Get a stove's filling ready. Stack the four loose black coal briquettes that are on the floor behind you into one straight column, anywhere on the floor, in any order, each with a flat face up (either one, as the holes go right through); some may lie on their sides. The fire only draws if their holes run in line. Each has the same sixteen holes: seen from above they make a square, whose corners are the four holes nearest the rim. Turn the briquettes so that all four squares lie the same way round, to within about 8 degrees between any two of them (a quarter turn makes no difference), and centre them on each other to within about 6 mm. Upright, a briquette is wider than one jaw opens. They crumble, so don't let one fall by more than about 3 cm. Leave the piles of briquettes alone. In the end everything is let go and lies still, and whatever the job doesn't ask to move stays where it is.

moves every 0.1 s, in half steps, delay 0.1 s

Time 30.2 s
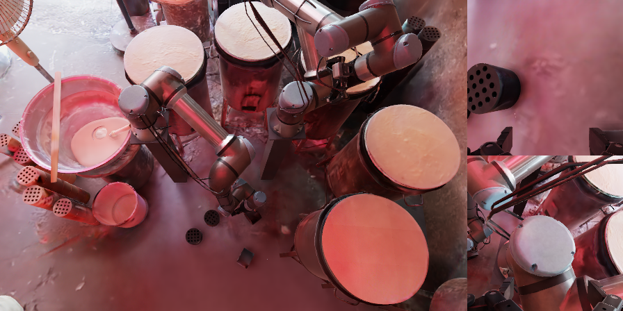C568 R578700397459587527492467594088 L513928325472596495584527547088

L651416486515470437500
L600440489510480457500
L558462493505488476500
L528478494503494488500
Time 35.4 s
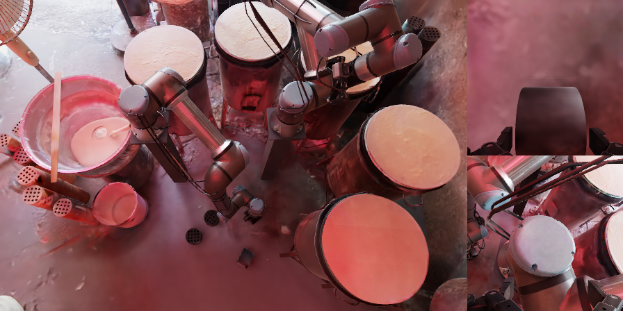C568 R578700397459587527492467594088 L532939322500600500581500558088

L498502504
hold
hold
L500498500500500500462
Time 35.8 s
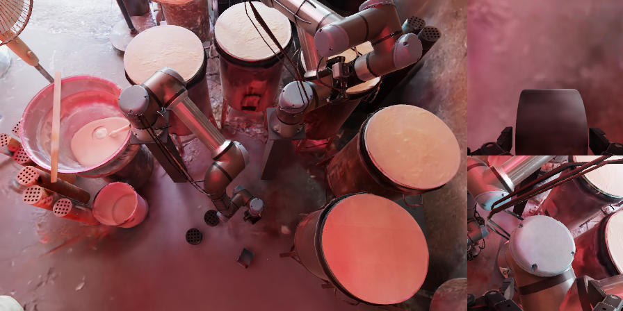C568 R578700397459587527492467594088 L532939323500600500581500558088

L500498500500500500462
L500498500500500500462
L502496498
L504488496498500500470
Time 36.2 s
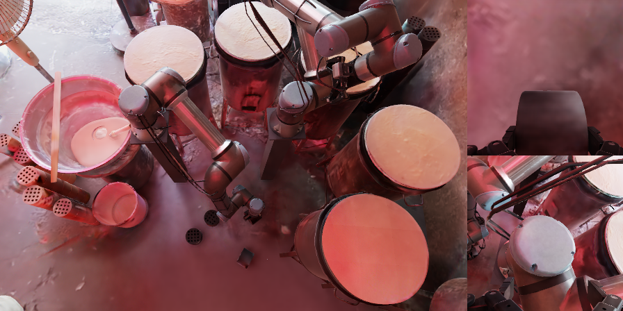C568 R578700397459587527492467594088 L531939323500600500581500558078

L504480496498500500475
L504472496498500500475
L506466496500500498475
L504464496
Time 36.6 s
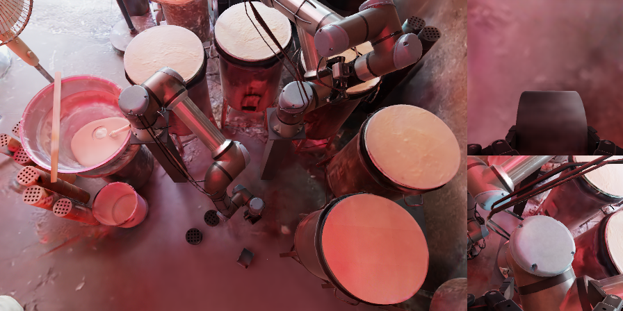C568 R578700397459587527492467594088 L531937323500600500581501558076

L504462496
L504470496
L504480496
L504488496
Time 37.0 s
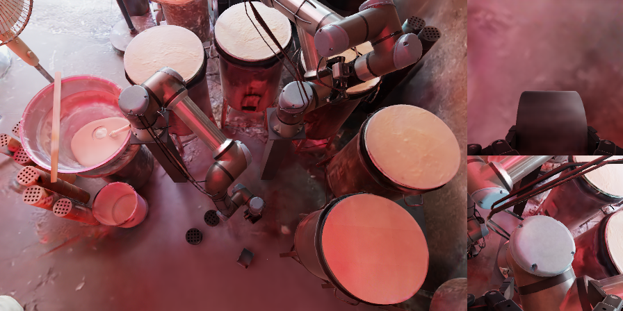C568 R578700397459587527492467594088 L531934323500600500581500558076

L504494496
L504496496
L504496496
L504496496
L502498496
